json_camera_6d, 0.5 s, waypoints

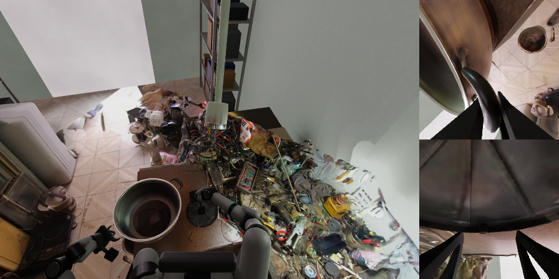R -75 362 1298, -15 28 95, -98 11 -19, 65. L -462 450 956, 17 20 97, -62 78 -5, 16. Camera 1200, 3 -70 -71
{"right": {"position": [-0.075, 0.362, 1.298], "rotation": [0.160, 0.954, -0.255, -0.976, 0.113, -0.188], "gripper": 0.065}, "left": {"position": [-0.462, 0.450, 0.956], "rotation": [0.765, 0.590, -0.256, -0.621, 0.782, -0.051], "gripper": 0.016}}

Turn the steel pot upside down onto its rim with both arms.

{"right": {"position": [-0.051, 0.419, 1.258], "rotation": [0.180, 0.936, -0.304, -0.975, 0.129, -0.178], "gripper": 0.066}, "left": {"position": [-0.462, 0.450, 0.956], "rotation": [0.766, 0.590, -0.255, -0.620, 0.782, -0.053], "gripper": 0.000}}
